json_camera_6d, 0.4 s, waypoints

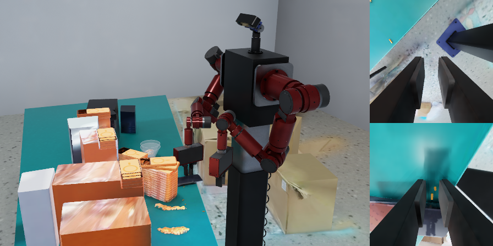R 18 255 1986, 0 94 34, 88 -17 45, 16. L 157 262 1712, -1 94 34, 50 -29 82, 17. Camera 935, 0 -94 -34
{"right": {"position": [0.018, 0.255, 1.986], "rotation": [-0.482, -0.302, 0.822, 0.876, -0.165, 0.453], "gripper": 0.016}, "left": {"position": [0.157, 0.262, 1.712], "rotation": [-0.867, -0.175, 0.466, 0.498, -0.294, 0.816], "gripper": 0.017}}

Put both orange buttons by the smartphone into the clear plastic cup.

{"right": {"position": [0.020, 0.257, 1.986], "rotation": [-0.482, -0.301, 0.823, 0.876, -0.165, 0.453], "gripper": 0.016}, "left": {"position": [0.156, 0.262, 1.712], "rotation": [-0.867, -0.175, 0.466, 0.498, -0.294, 0.816], "gripper": 0.016}}
